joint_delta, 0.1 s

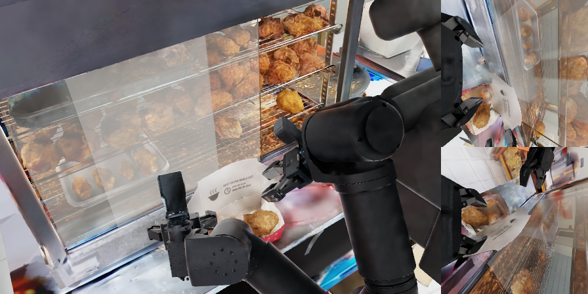R joints -31 -6 71 -120 -79 57 -68, 244 206 154, 46 58 -67, 79 -62 0, 70. L joints 35 7 53 -141 -2 46 -73, 257 432 168, 76 -31 -58, -36 -93 2, 107. Camera -325 627 851, 69 -37 -62, -52 -85 -7

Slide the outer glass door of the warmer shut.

R527457491399542460461473
